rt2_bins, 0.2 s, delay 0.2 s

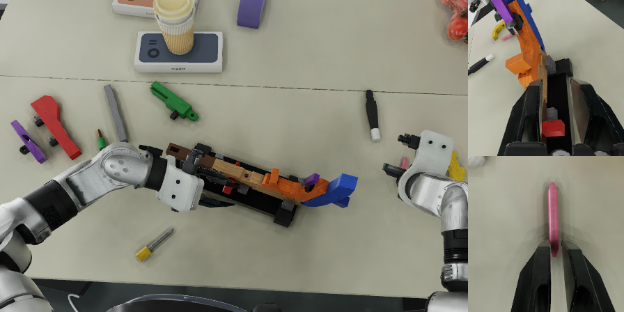R 359 -286 15, 49 -9 -87, -20 -98 -2, 7. L 255 15 105, 0 -92 -39, -87 19 -46, 21. Camera 62 -18 683, 41 6 -91, 14 -99 0

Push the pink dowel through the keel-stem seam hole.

0 124 132 138 135 129 132 255 129 128 128 136 121 123 187
